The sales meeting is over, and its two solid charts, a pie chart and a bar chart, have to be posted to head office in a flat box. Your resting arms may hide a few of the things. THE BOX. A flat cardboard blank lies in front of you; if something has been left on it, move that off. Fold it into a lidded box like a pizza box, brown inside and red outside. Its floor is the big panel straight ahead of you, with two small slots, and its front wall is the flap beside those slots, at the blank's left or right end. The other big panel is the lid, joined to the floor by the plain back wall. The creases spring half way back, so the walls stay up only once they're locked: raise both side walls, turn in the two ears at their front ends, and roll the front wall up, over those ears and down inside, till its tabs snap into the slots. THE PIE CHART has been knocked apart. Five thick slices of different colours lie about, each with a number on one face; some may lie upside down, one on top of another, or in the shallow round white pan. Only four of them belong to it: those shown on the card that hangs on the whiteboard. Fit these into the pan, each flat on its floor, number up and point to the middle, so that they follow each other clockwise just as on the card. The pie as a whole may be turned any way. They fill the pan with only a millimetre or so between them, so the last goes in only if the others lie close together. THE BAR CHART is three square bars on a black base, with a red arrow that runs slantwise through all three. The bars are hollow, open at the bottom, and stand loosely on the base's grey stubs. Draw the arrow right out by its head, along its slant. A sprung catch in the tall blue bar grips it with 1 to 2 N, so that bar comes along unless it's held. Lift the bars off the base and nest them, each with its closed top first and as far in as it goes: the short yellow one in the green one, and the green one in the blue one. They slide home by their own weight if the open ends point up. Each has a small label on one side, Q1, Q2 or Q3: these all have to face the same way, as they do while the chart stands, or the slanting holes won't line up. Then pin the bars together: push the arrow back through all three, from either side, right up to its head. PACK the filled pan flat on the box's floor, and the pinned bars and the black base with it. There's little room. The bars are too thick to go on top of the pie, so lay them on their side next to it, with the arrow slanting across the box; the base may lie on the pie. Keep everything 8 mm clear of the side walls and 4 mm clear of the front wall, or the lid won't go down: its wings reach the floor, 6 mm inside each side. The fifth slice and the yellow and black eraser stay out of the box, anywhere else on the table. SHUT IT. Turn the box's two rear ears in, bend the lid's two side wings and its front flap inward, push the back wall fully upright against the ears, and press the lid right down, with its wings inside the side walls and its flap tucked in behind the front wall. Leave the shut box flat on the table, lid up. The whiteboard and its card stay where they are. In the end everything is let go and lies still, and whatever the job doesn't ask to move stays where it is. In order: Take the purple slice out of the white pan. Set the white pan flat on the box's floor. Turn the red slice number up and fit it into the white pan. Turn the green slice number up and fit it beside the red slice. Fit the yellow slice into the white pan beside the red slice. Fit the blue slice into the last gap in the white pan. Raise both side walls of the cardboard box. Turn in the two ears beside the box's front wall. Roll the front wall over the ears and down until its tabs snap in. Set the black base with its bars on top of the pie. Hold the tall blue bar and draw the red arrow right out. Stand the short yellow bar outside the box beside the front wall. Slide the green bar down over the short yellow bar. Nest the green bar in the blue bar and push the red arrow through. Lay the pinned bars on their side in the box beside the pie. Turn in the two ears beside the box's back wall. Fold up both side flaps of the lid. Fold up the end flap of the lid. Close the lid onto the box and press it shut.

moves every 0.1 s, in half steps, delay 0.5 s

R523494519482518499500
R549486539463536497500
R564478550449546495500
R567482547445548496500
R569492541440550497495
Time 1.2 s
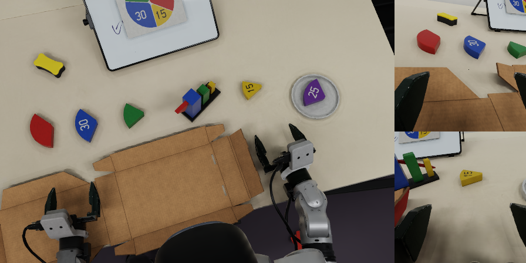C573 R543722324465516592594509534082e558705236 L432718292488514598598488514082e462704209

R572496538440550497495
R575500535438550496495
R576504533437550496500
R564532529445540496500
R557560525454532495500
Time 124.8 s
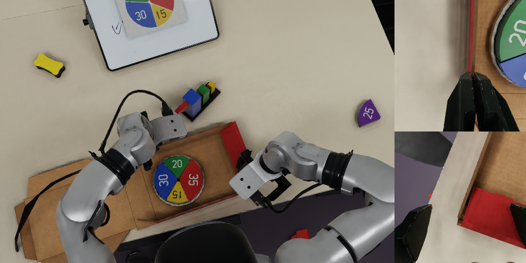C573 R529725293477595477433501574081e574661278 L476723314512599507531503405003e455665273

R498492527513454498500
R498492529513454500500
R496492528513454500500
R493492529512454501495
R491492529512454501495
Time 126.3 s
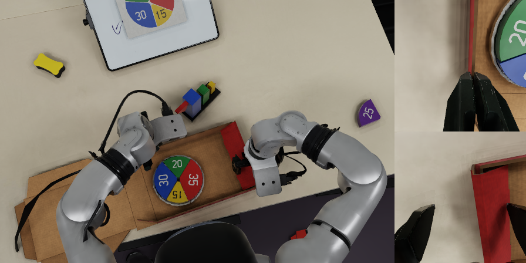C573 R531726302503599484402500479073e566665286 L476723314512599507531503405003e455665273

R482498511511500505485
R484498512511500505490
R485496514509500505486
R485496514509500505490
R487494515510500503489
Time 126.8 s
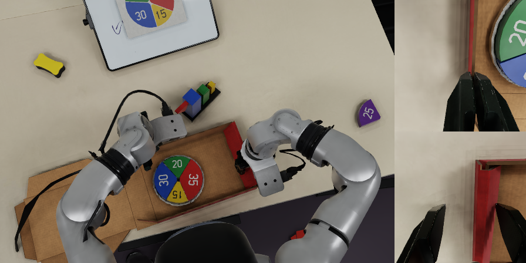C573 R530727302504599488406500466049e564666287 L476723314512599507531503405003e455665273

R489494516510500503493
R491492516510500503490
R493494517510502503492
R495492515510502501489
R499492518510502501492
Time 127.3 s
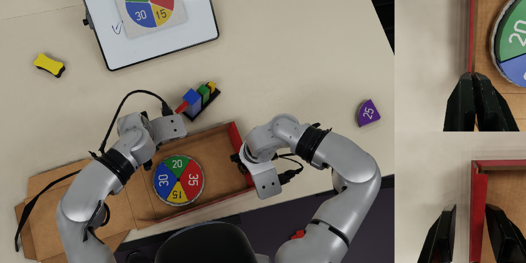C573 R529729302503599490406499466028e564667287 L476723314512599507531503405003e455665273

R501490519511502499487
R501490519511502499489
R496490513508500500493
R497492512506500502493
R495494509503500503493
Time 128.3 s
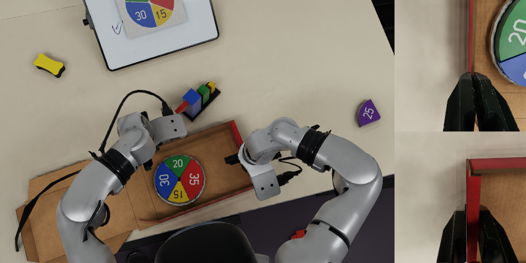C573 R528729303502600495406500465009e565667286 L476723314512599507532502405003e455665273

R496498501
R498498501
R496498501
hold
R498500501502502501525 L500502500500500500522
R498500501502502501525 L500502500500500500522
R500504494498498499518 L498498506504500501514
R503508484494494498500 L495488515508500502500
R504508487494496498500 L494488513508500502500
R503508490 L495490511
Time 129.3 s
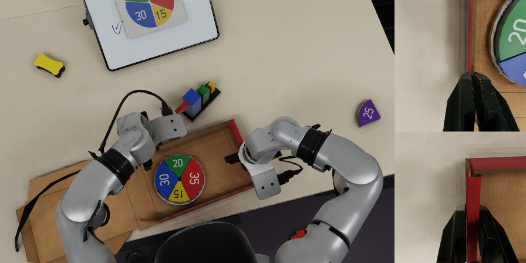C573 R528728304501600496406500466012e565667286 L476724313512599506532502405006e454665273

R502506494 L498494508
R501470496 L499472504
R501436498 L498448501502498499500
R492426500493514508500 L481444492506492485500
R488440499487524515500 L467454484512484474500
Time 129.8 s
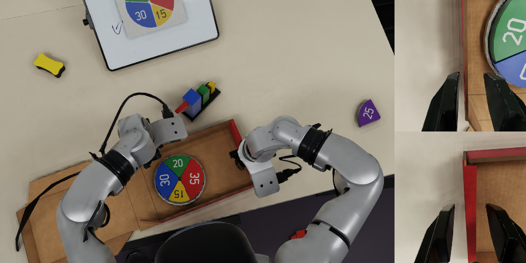C573 R528728305500600498406500467033e565666286 L476725313513599505531500405023e454666272

R483466508481544523500 L450464477520478462500
R478480518479560529500 L450470473526476454500
R474488526478570533500 L447468474532476449500
R473490528477572535500 L454462480534478448500
R471488529479572537500 L452456486536476448500
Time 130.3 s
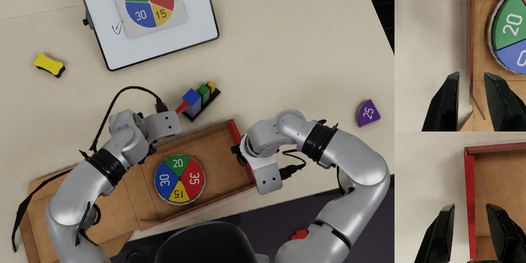C573 R528719305499600497405498469033e566662286 L472716313515598510535504406023e449662270

R472486531479572537500 L445454488536474448500
R471486533479572537500 L441452487538474449500
R471484533479572536500 L436450490538472449500
R473484534479572536500 L459458498529482467500
R473484534481572536500 L484468506518492482500
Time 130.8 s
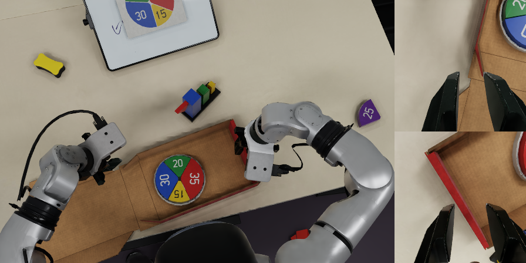C573 R524716308477596486403479514033e568662284 L456712307540585534558505419023e430665249

R471484533480570538500 L498482506508498494500
R471484533479570537500 L498494499
R473482534479570536500 L497498497
R475482534479572536500 L495500496
R477484535479572536500e510516488
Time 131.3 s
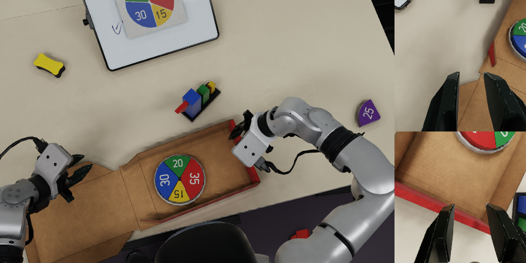C573 R519716314448585492432465564033e571663282 L443705304554560559574500432023e426665233

R478486533477570535500e507520490
R477482535479570536500
R475476536481568536500
R476482532479568536505
R478484531479568536505
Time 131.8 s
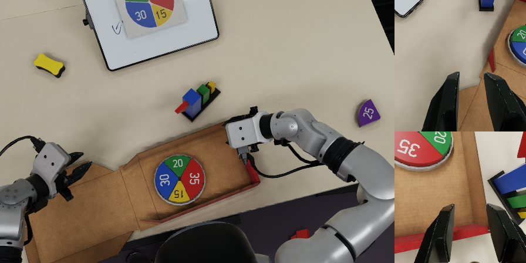C573 R514715320429570512483467593033e573665279 L443704304555558560574500433023e426665232

R470494537481560530500
R462504543484552527500
R475504534491534516500
R496496526498518506500
R504488516502506501500
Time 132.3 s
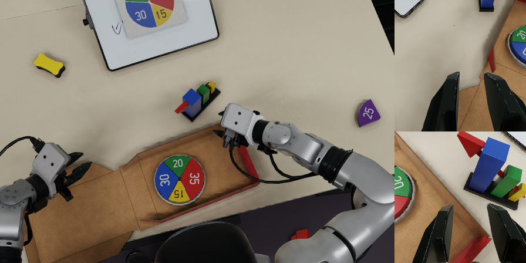C573 R510714326428556541540485591036e573669278 L443703304555558560574500433023e426665232

R500490508
R498490506
R498488506
R498490506
R499494504
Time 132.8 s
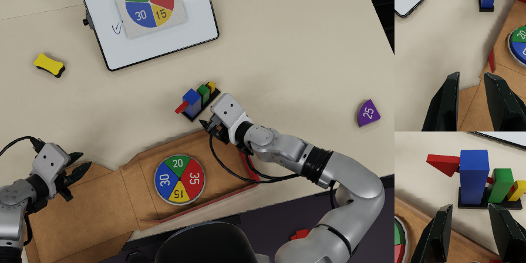C573 R504716331434552555564500577037e569676281 L443703304555558560574500433023e426665232

hold
hold
hold
hold
hold
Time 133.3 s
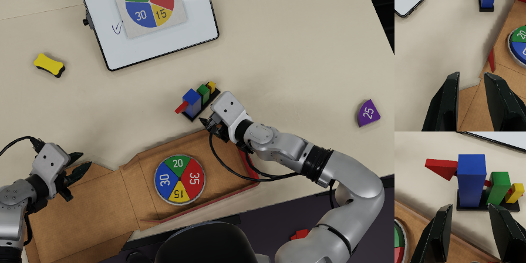C573 R504715332434551555564500577037e569676281 L443704304555558560574500433023e426665232

R489506509501504502500
R482512518503506503500
R483514522503508503500
R492512521504506499500
R494512515
R492510512
R492510512
R493510510
R491510510
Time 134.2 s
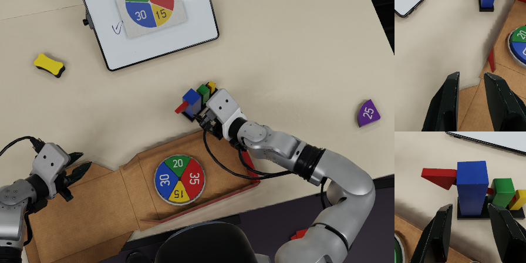C573 R501716335435549558567502574037e566678283 L443704304555558560574500433023e426665232

R491508508
R494506505502500499484
R498504501502498499484
R498502499502498499491
R500502500502498499492
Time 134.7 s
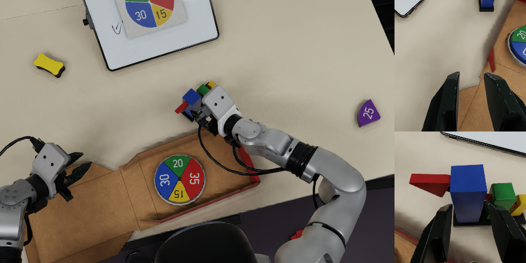C573 R499718338436549559568501573037e563680284 L443704304555558560574500433023e426665232

R500502500502498499492
hold
hold
hold
hold
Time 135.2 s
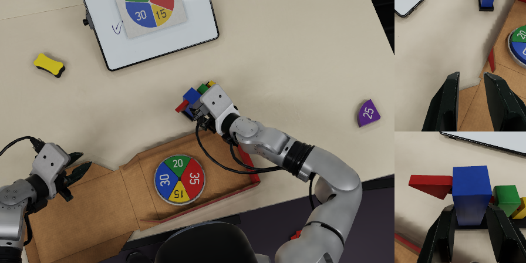C573 R498719338436549559568501573030e562680284 L443704304555558560574500433023e426665232

hold
R503502503501514498490
R508502507501528498490
R511502505498538499490
R513502506496542501490
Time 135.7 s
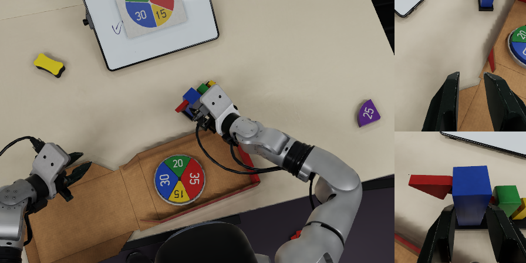C573 R498719339436548559568500574030e561681284 L443704304555558560574500433023e426665232

R515502506496542501490
R517502507498542501490
R516502509498540501490
R518502510498540501490
R519502512498542501490
R521500513498544499490
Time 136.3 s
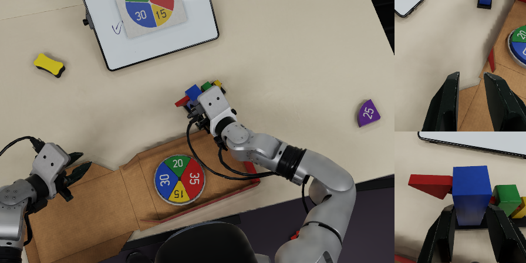C573 R500718340451548573582498557030e559683284 L443704304555558560574500433023e426665232

R523500513498542499490
R523500515498542499490
R523500515500542500490
R523500515500542500490
R525500516501542498490
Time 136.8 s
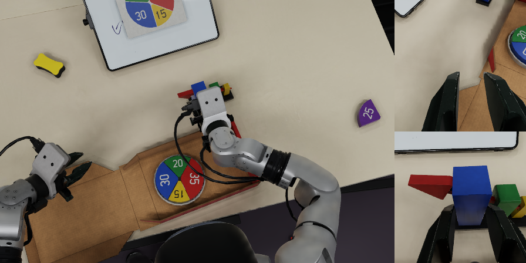C573 R502719342474548584595499530030e553688284 L443704304555558560574500433023e426665232

R528500517501542498490
R529500515501542498490
R529500515501542498490
R527500514501540496490e451500498
R526500512501536496490e455498497
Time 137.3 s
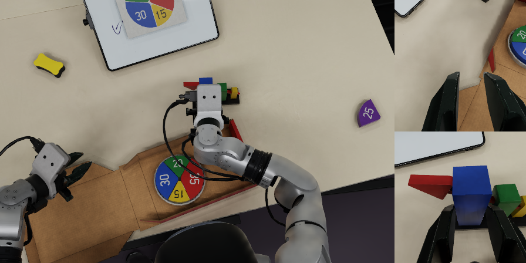C573 R506719345500549587600500500030e545690285 L443704304555558560574500433023e426665232

R524500511501528496490
R524500509499528496490
R518500510501526496490
R517500507501526496490
R515500506501516496490
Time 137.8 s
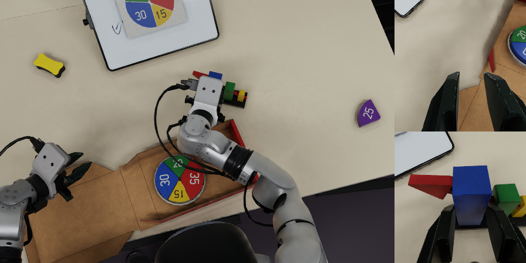C573 R510719348526549583595500470030e535690285 L443704304555558560574500433023e426665232

R510500503501508496490
hold
hold
hold
hold
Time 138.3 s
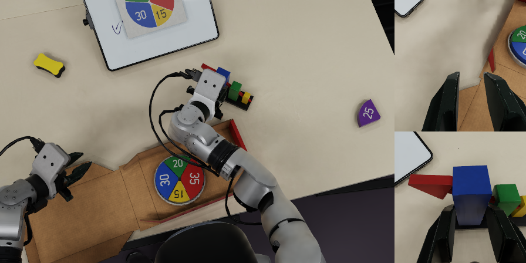C573 R513719350543549576587500451030e527687286 L443703304555558560574500433023e426665232

R496500499501496496514
R496498499501496496509
hold
R497494503
R499496502
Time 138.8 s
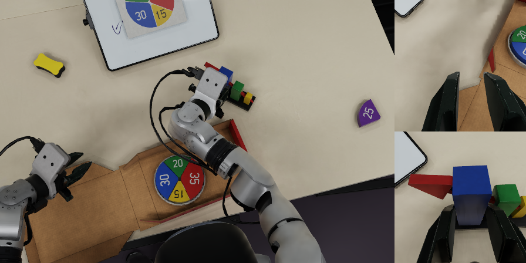C573 R514719350545549575586500448030e525686286 L443703304555558560574500433023e426665232

R499496502
R489484482
R480472463498498499500
R485456464496478501500
R497450476492458500500
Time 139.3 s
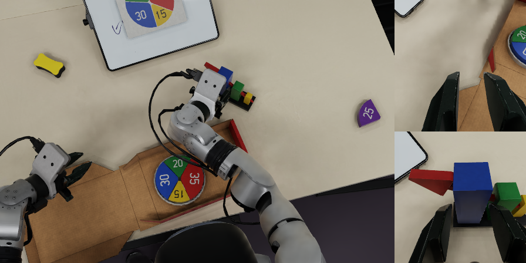C573 R514719350545548575586498450039e526687286 L443703304555558560574500433023e426665232

R506452485485440500500
R501456488483430501500
R507470492480426503508e595482497
R505482491480424504508e588476491
R509492490480426504512
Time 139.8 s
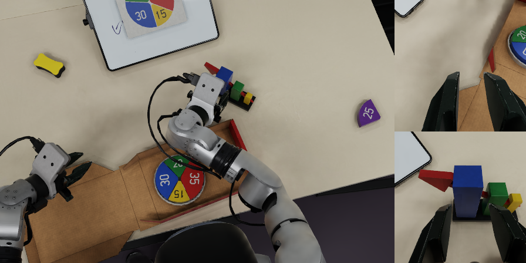C573 R514713346541547578589497455039e531688285 L443703304555558560574500433023e426665232

R515492492482428503508
R515498492480428504513
R517500492480428504509
R526504495482432503509
R532508499485434500505
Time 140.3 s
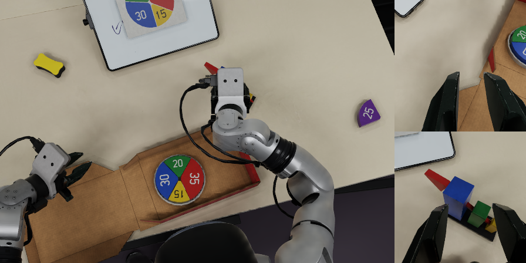C573 R519706346502556583599490504048e553684286 L443703304555558560574500433023e426665232

R532516499485434500500
R535520502486434498500
R526544510490450499500
R516568515494466498500
R509550513498484501500
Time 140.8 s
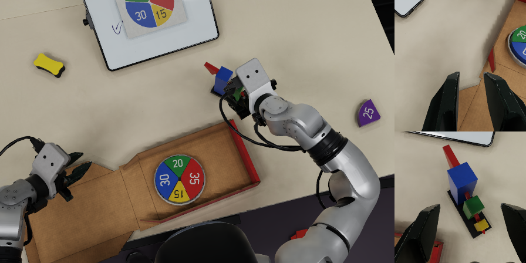C573 R523707344460566563582494558065e567673283 L443703304555558560574500433023e426665232

R513516512
R512494510
R502490507503502505500
R504490507501504504500
R504490507501504504500
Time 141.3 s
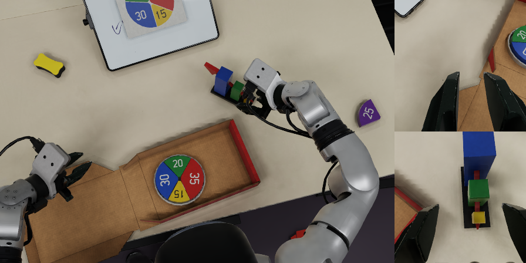C573 R526718344440572535551500586066e566671285 L443703304555558560574500433023e426665232

R502492507501504504500
R499492504
R499494504
hold
hold
